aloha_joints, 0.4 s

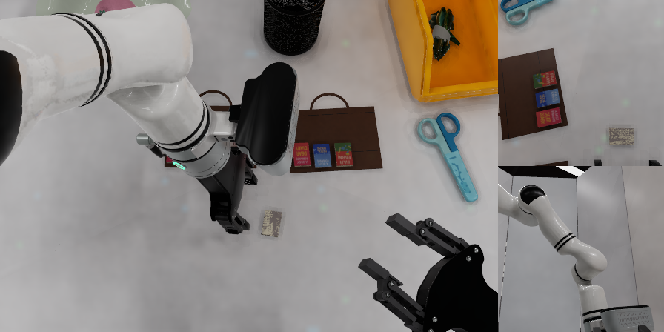R joints -19 109 -107 -54 -31 -92 37, 231 -123 256, 57 78 25, 81 -59 0, 42. L joints -101 -107 40 -46 160 38 -83, 347 -2 57, -4 -27 -96, -98 20 -1, 46. Camera 99 0 785, 37 -1 -93, -3 -100 0
[-1.770, -1.876, 0.703, -0.803, 2.791, 0.659, -1.455, 0.74, -0.329, 1.896, -1.866, -0.949, -0.540, -1.603, 0.638, 0.67]

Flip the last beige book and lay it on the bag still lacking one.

[-1.769, -1.912, 0.755, -0.750, 2.729, 0.714, -1.422, 0.75, -0.329, 1.896, -1.866, -0.949, -0.540, -1.603, 0.638, 0.68]
